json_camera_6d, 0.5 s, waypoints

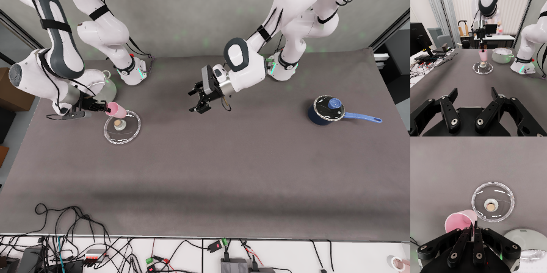R -513 -139 837, 26 17 95, -96 10 25, 6. L -74 -160 747, -84 27 48, -9 -93 36, 88. Camera 935, -4 -34 -94
{"right": {"position": [-0.513, -0.139, 0.837], "rotation": [0.056, 0.980, -0.190, -0.963, 0.103, 0.250], "gripper": 0.006}, "left": {"position": [-0.074, -0.160, 0.747], "rotation": [-0.540, -0.257, -0.802, -0.094, -0.928, 0.361], "gripper": 0.088}}

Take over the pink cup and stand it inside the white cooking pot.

{"right": {"position": [-0.659, -0.206, 0.853], "rotation": [0.118, 0.988, -0.096, -0.929, 0.144, 0.340], "gripper": 0.000}, "left": {"position": [-0.059, -0.169, 0.746], "rotation": [-0.537, -0.254, -0.804, -0.089, -0.931, 0.353], "gripper": 0.088}}
